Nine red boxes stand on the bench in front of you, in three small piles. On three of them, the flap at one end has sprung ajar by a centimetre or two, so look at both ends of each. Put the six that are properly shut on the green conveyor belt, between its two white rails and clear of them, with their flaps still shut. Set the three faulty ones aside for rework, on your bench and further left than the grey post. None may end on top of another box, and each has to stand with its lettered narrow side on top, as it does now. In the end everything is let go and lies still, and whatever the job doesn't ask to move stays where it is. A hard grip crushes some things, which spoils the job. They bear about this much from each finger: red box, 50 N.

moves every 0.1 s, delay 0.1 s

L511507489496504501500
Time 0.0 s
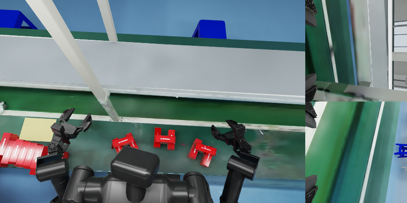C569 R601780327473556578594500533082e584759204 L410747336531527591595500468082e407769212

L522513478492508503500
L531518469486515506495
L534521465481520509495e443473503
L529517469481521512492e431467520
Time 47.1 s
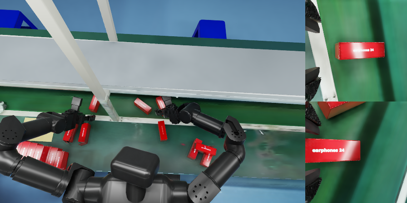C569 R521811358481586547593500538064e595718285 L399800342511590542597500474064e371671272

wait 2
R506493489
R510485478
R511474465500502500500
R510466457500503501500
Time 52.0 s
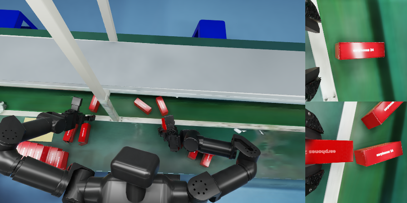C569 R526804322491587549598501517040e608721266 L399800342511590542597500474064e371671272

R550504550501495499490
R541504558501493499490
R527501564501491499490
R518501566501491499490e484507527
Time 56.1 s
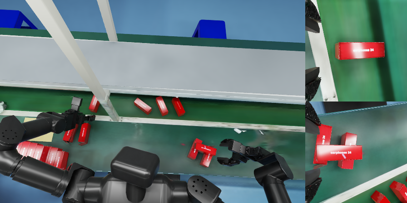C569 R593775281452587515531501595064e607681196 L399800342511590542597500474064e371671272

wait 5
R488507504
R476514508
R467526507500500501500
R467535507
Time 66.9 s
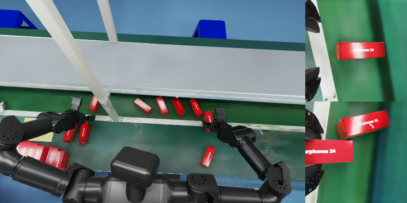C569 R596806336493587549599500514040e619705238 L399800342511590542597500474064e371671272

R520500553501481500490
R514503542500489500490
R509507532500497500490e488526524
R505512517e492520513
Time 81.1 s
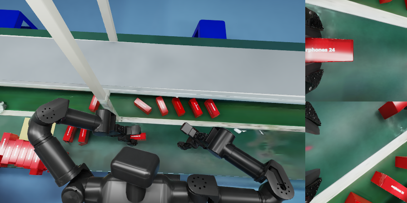C569 R547793304465590524558501582064e619701236 L472803306542590507514500401040e388684296

L443502495499470500490e441520445
L451501495499470500490
L456501497500470500490
L459501498500470499490
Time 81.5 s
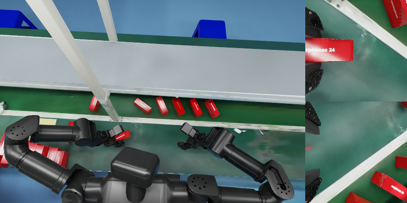C569 R547793304465590524558501582064e619701236 L450804306535591524555501416040e367692274

L462501499500471499490
L465500500500472499490
L469500501500474499490
L473499504500476498490
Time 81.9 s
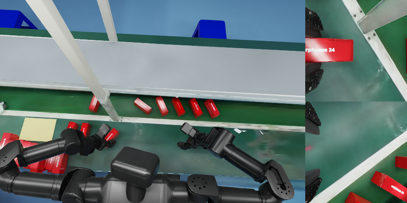C569 R547793304465590524558501582064e619701236 L435805305524591534581501441040e357706252

L468497511501475498490e509542451
L459498514501473500490e509525462
L465504512500481500490
L475508513500490500490
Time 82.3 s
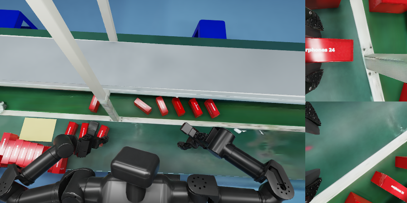C569 R547793304465590524558501582064e619701236 L421805310511590541597500474040e358724232

L485512509500496500490
L494515505
L499511501500500500525
L499505500500500501525
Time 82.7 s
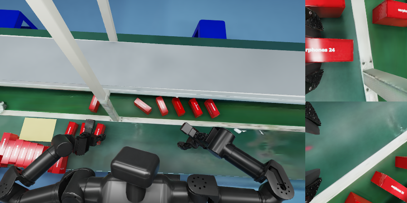C569 R547793304465590524558501582064e619701236 L417809313510590542597499477041e359725231

L499501501500500501521
L499501501500500501510
hold
hold
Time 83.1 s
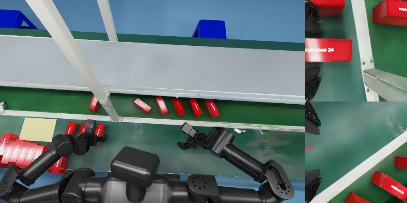C569 R547793304465590524558501582064e619701236 L417810313510590542597500477063e359725231

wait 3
L499488495
L498476490
L498464485
L496456482
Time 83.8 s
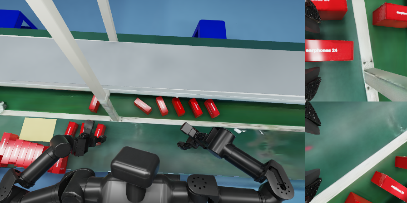C569 R547793304465590524558501582064e619701236 L417803310509591541597500477064e359725227

L497462486
L497471490
L498485494
L500495498
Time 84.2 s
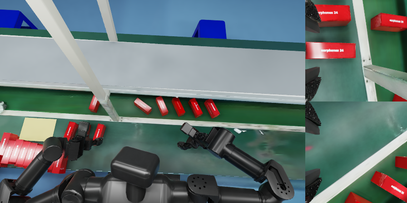C569 R547793304465590524558501582064e619701236 L415790305509590542597500478064e361725220

hold
hold
hold
hold
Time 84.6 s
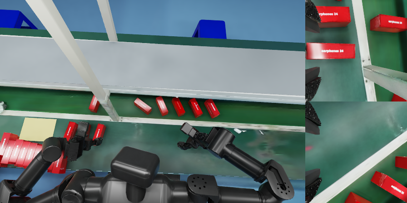C569 R547793304465590524558501582064e619701236 L415789304509590542597501478064e361725220

hold
hold
hold
hold
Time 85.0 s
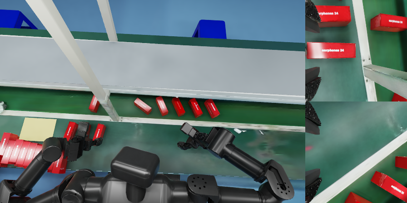C569 R547793304465590524558501582064e619701236 L415789304509590542597500477064e361725220

hold
hold
hold
hold
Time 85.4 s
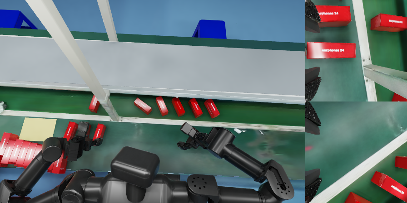C569 R547793304465590524558501582064e619701236 L415789304509590542597500477064e361725220

done
